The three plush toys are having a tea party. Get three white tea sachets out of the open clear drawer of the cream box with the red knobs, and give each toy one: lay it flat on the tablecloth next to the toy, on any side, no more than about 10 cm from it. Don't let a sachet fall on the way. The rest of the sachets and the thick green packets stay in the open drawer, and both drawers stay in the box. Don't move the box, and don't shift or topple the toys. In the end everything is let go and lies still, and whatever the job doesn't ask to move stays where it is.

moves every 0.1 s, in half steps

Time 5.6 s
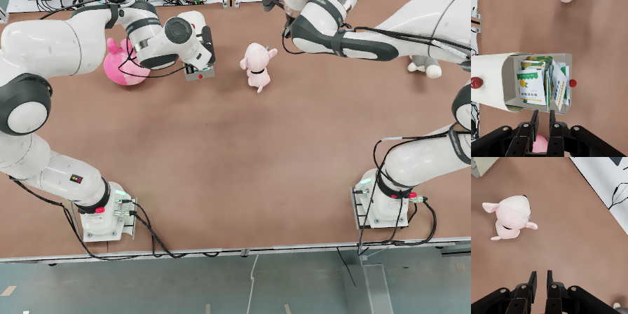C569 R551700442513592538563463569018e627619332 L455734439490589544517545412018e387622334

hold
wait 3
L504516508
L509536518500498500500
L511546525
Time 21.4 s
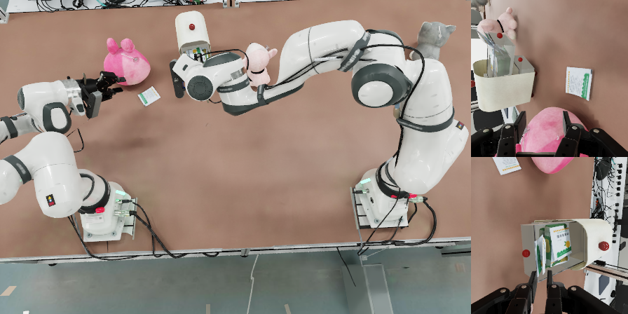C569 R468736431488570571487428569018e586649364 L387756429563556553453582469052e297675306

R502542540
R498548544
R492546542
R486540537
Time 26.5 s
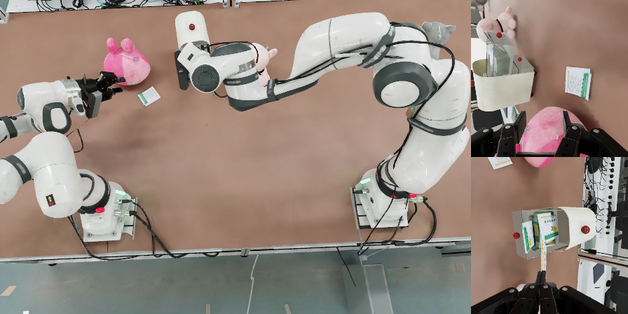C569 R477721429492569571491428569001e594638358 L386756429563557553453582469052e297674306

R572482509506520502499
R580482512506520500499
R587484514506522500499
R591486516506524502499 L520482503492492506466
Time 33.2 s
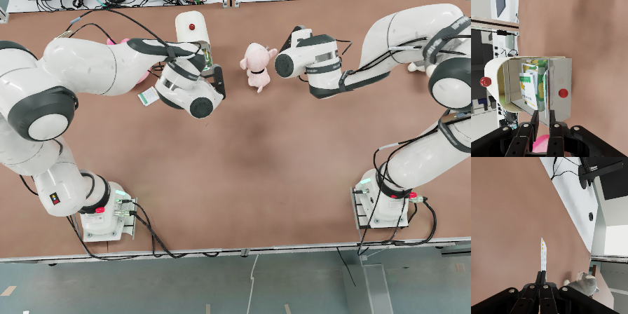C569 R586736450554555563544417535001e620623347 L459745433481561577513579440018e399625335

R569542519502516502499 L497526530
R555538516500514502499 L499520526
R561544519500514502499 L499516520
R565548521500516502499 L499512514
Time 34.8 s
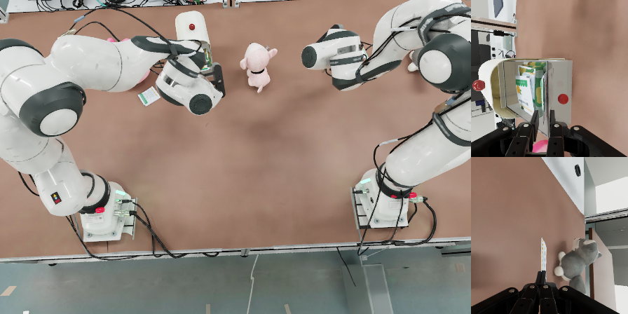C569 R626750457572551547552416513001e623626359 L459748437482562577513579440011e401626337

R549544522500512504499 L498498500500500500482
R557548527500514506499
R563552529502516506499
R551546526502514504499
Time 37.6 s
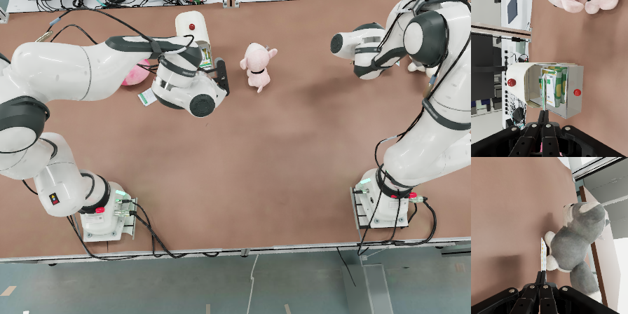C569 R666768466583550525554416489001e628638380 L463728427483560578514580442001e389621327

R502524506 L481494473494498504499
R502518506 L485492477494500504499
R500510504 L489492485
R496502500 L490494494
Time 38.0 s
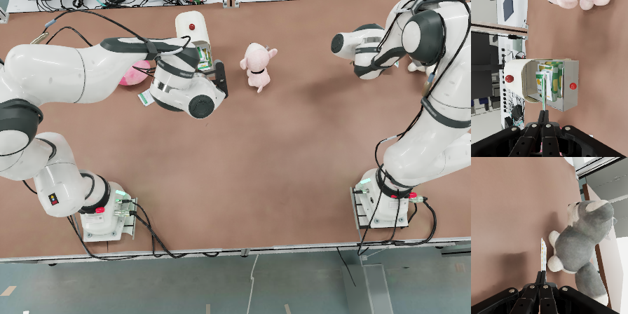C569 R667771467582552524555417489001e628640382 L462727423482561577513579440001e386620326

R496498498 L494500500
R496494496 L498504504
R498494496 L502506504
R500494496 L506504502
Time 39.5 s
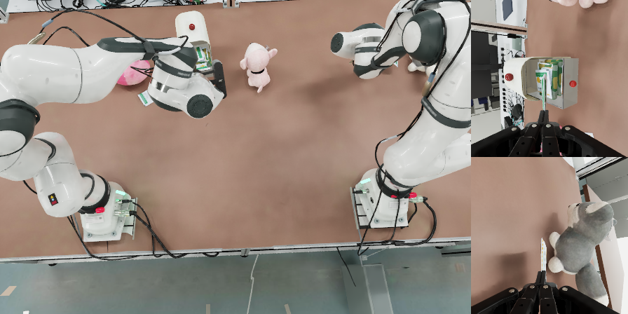C569 R667770467582552524555417489001e628640382 L461727423482562577513579440001e385620326

R500500494 L504502504
R500500496
hold
hold
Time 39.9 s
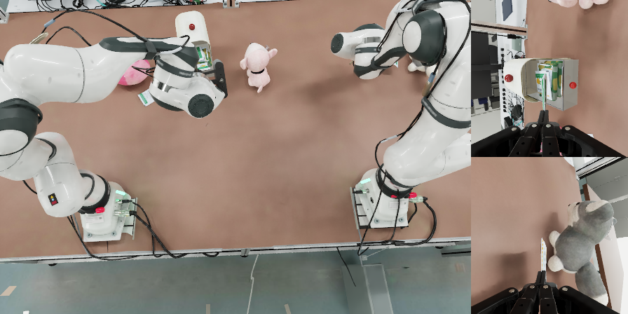C569 R667770467582552524555417489001e628639381 L461728424482562577513579440001e386620326

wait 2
R506518498 L522482499502498498499
R512538497 L546464498
R514542497 L554460496
R514550503 L570456495506498502499
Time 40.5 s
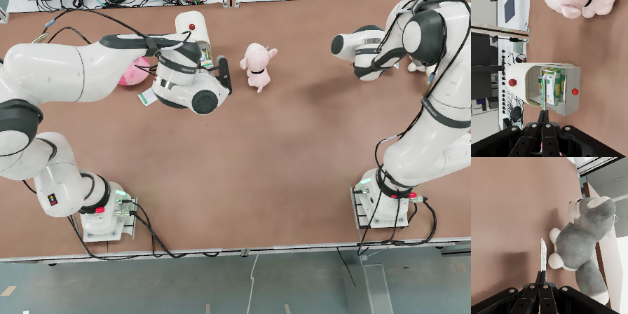C569 R668772465583552523555417490001e628640382 L467724424483562576515578440001e387620326

R512552509 L578460495506496504499
R507548512 L562472495506496504499
R505540518506498502499 L570480497506496504499
R505532522506498502499 L576486499506496504499
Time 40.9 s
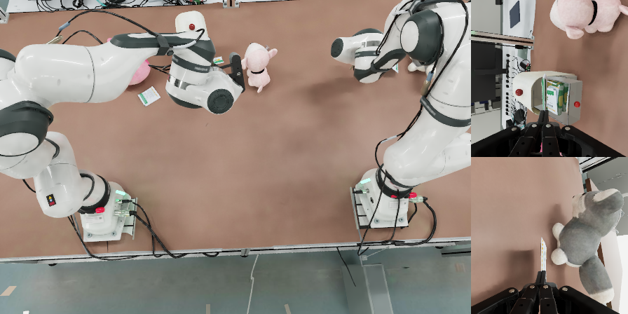C569 R668775463583552521554417491001e628641383 L476719423483561577516579441001e392621327

R505526526508496502499 L578512499506496504499
R505524526508496502499 L578536499506494504499
R505524526506496502499 L566552499504494504499
R505522522506498500540 L554572500504494502499
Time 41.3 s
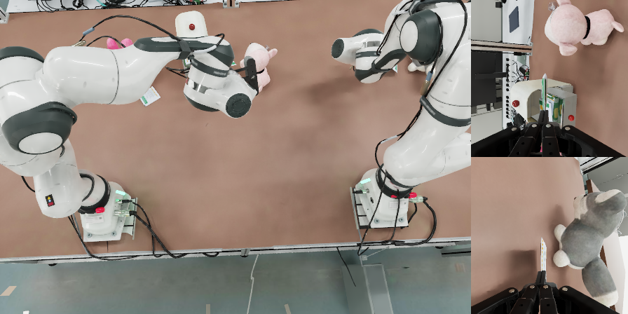C569 R669776465582552523556417490001e628642384 L487724423482560578515580442001e403625330

R503518518504498500540 L544582502506494500499
R501512512502498498540 L538586502506494500499
R498504506500498500536 L530562501506496498499
R498498502500500500522 L530562503508498498499
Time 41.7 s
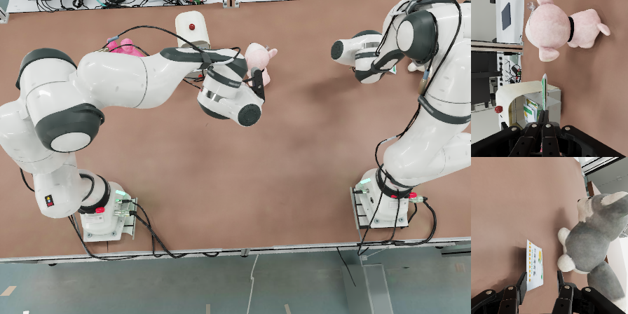C569 R669779467582552524555417489047e628644386 L492737422479560577516580442001e413631333

R498492498500500500509 L532564505508498498499
R498492496 L532572505508500496499
R498494496 L528558507508500496499e541534524
R498494494 L528564509510502496499e545540526
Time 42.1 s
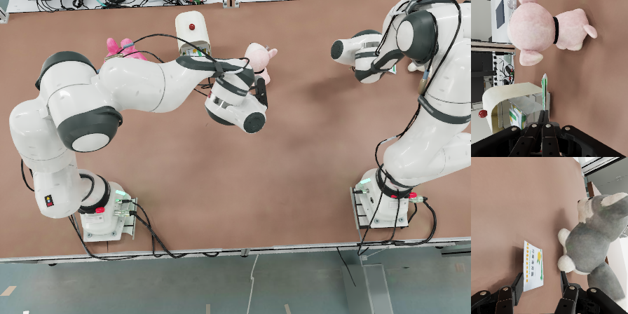C569 R669779467582552524555417489052e628644386 L494748421478560577517580442001e420636335

R498494494 L530568509510502498499
R498494494 L528578511508500498499
R498494494 L523560513508500498499
R498494494 L523566515508500496499
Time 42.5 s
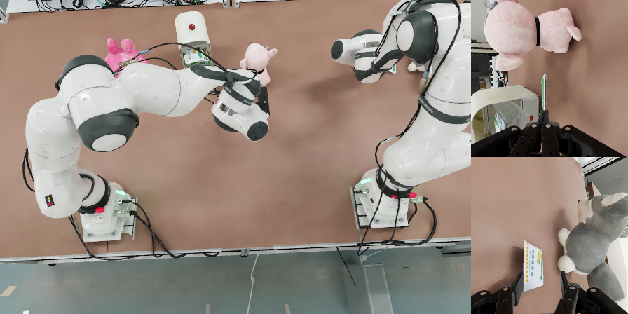C569 R669779467582552524555417489052e628644386 L497759421477560577517580443001e427642338

R498494494 L523570517508502496499
R498494494 L523574515508502496499
R482492497 L519576519506502496499
R466490503 L515574523506502496499
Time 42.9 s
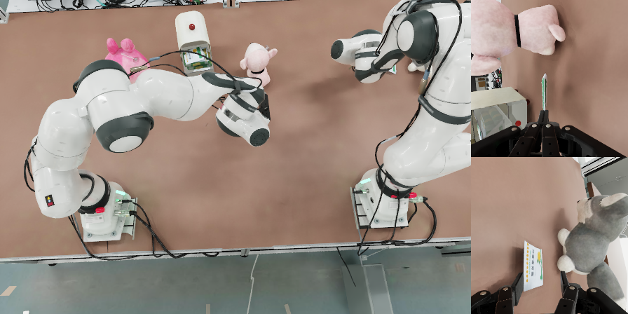C569 R668778467582552525556418489052e628644386 L498771421476559577517581444001e432649340

R454482506 L513558523506504496499
R448472506 L511544523506504494499
R456448502 L511522519506504494499
R468426503 L511504517506504494499
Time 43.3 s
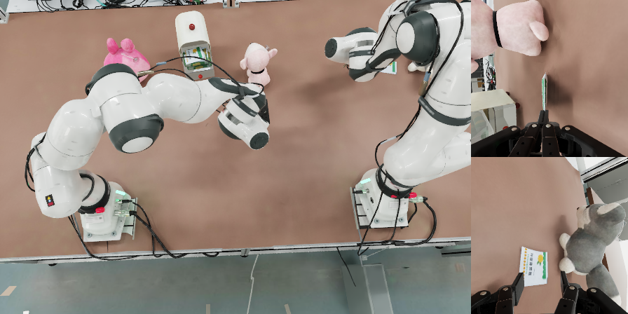C569 R661774468582551527556418489052e626642384 L498779423477559578517581444001e436654342

R480426501496504500500 L509494514504504494499
R486416497496504500500 L509490512504504496499
R488414491494504500500 L507492512504502496499
R489426487494504500500 L506492510504502496499
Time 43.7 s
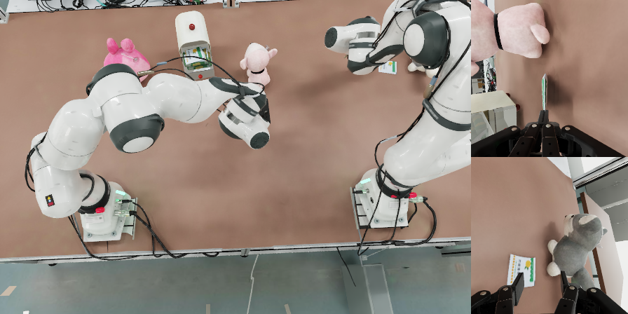C569 R659761471582551527555417488052e627637378 L499778423477558578517581444001e436654342

R491452486494504502500 L504494508504502496540
R495478484494504502500 L502498504502502498540
R499498484494506502500 L500500498500500498540
R499506486494506500500 L498502496500500500538
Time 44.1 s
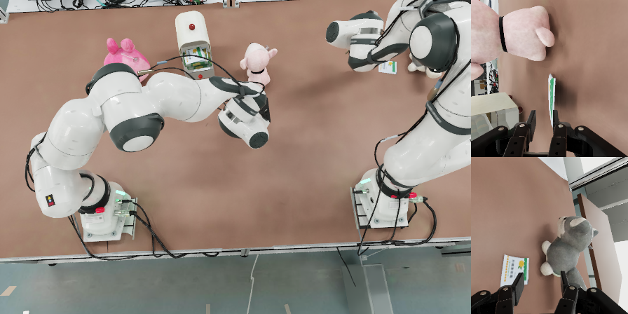C569 R658756470582551527555418488052e627633374 L500778425479557579518582446032e436654342

R498508490494506500500 L498500496500500500526
R496506496 L498500496500500500514
R496504500 L496500498
R498504504 L496500498
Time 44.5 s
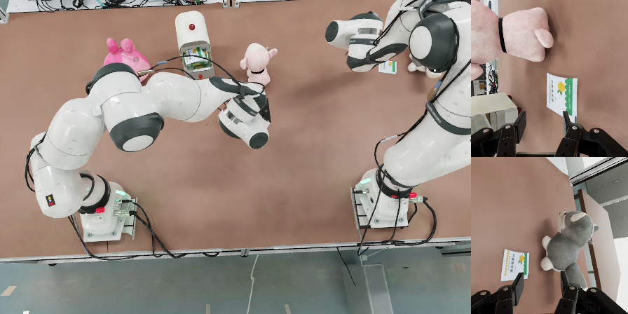C569 R658756468582552524555417489052e627633374 L500778424479557579518582445052e436654342

R500502506 L496500500
R500502508 L496500500
R500504508 L496500498
R500504508 L496500498
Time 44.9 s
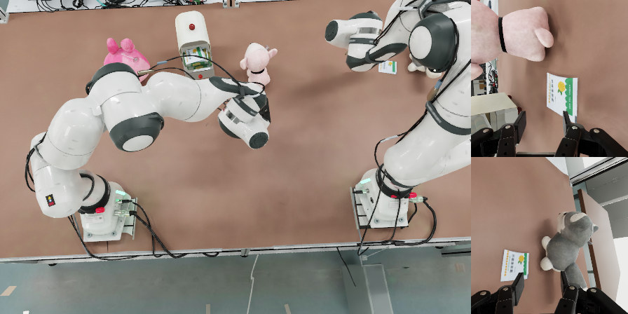C569 R658756468582552524555417489052e627633374 L500778424479557579518582445052e436654342

R500506504
R500506502
R500504502 L505494484
L509492468
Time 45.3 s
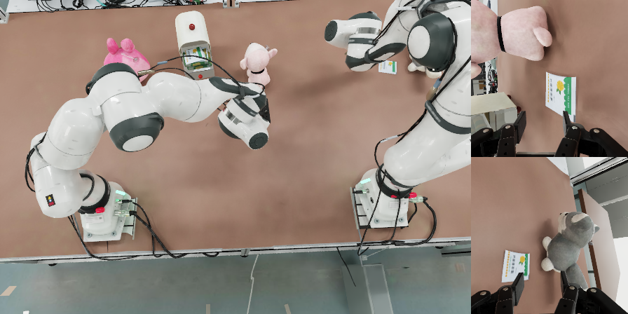C569 R658757469582552524555417489052e627634375 L500778424479558579518582445052e436654342

L514482455
L514470447
L510440454
L506418462
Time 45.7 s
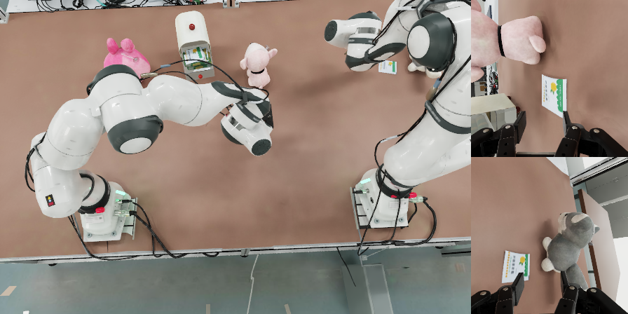C569 R658757469582552524555417489052e627634375 L503776418480557580518582446052e436653341

L497408472
L489426477
L483438477496496504500
L481450477494498506500
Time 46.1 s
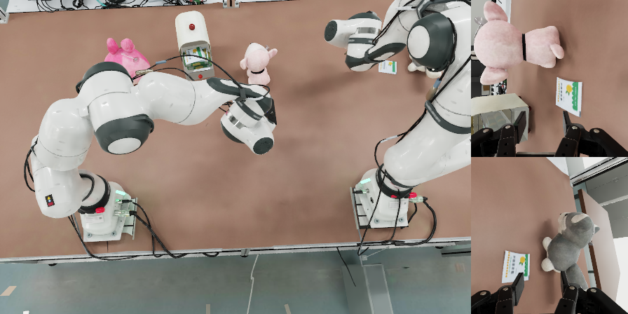C569 R658757469582552524555417489052e627634375 L505766417481556581520583448052e432648339

L483458477494498508500
L485462477494498508500
L487464479494498506500
L487466479494498506500
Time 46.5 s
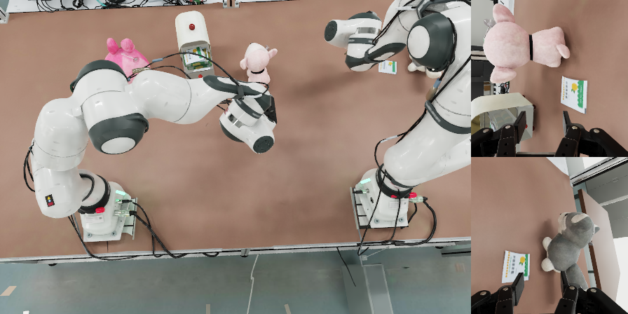C569 R658757469582552524555417489052e627634375 L505762416481556581519583447052e431646338

L487468479494498506500
L487468479494496506500
L487468477494496506500
L487474479494498506500
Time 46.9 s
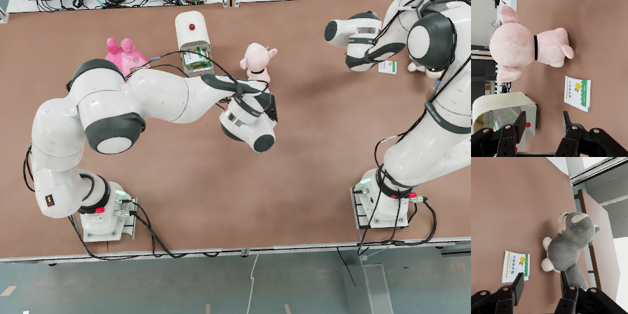C569 R658757469582552524555417489052e627634375 L505759416481556581520583448052e429644337

L487480479494498508500
L487486481494498508500
L487488481494498506500
L487490481494498506500
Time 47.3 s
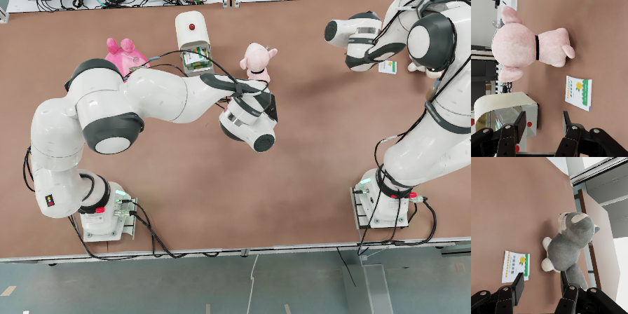C569 R658757469582552524555417489052e627634375 L505758416481556581519583448052e429644337

L489490481494498506500
L491488486496498506500
L492490492
L494494498
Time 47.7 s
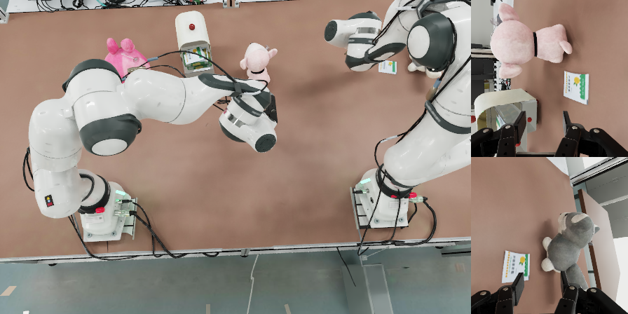C569 R658757469582552524555417489052e627634375 L503756413479557579518582446052e428643336

L496500502
L498504504
L500504504
L502504502
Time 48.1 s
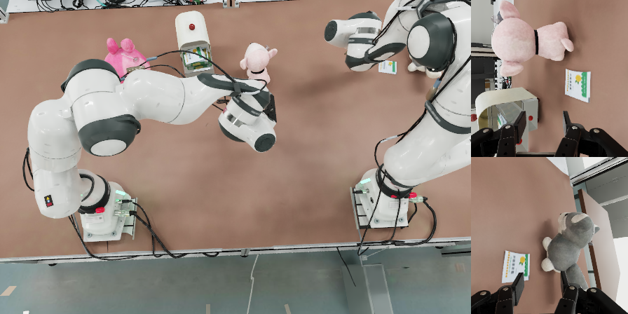C569 R658757469582552524555417489052e627634375 L502756413478557579518582446052e428642335

L504504500
L506504500
L506504500
L506504500
L504504500
L504504500
L504504502
L504504502
L504504502
L504502502
L504502502
L502502502
L502502502
L502502502
L502502502
L502502502
L502502502
L502502502
L502502502
L504500502
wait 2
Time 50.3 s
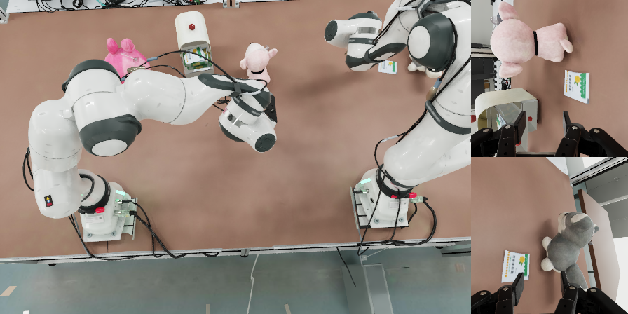C569 R658757469582552524555417489052e627634375 L503756413479557579518582446052e428642335

hold
hold
hold
hold
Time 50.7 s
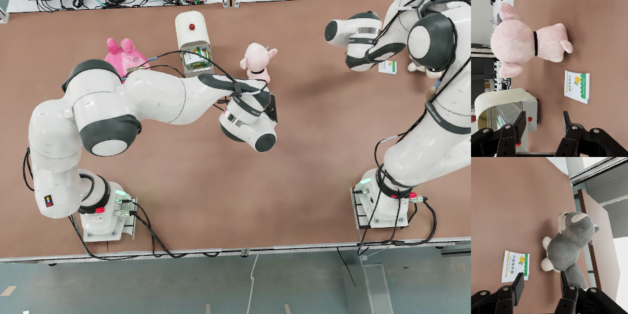C569 R658757469582552524555417489052e627634375 L503756413479557579518582446052e428643335

done
